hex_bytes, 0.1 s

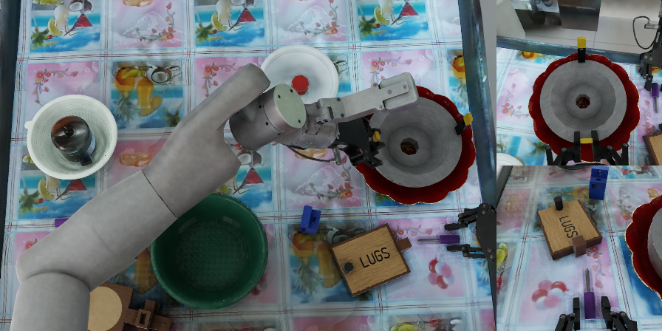R 335 1069 214, -79 62 -3, -4 0 100, 27. L 193 977 349, 67 73 15, 21 1 -98, 14. Camera 1089, 0 95 30, 100 0 0

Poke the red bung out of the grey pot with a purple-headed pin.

800800800800800800995800800800800800800FFF
